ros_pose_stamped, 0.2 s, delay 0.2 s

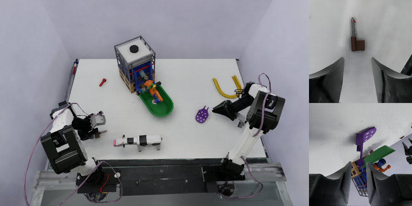R 329 -318 66, -9 63 -77, -73 48 48, 25. L 215 356 54, 14 -47 -87, -95 -30 1, 49. Camera -169 60 981, 52 -3 -86, -3 -100 2
right_pose: {position: {x: 0.3287, y: -0.3181, z: 0.0656}, orientation: {x: -0.392, y: 0.855, z: 0.326, w: 0.097}}
right_gripper: {position: 0.0252}
left_pose: {position: {x: 0.2147, y: 0.3559, z: 0.0539}, orientation: {x: 0.779, y: -0.573, z: 0.203, w: 0.153}}
left_gripper: {position: 0.0495}

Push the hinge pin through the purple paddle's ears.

right_pose: {position: {x: 0.3243, y: -0.3126, z: 0.0691}, orientation: {x: -0.379, y: 0.853, z: 0.346, w: 0.095}}
right_gripper: {position: 0.0251}
left_pose: {position: {x: 0.2145, y: 0.3559, z: 0.0537}, orientation: {x: 0.779, y: -0.573, z: 0.202, w: 0.153}}
left_gripper: {position: 0.0499}
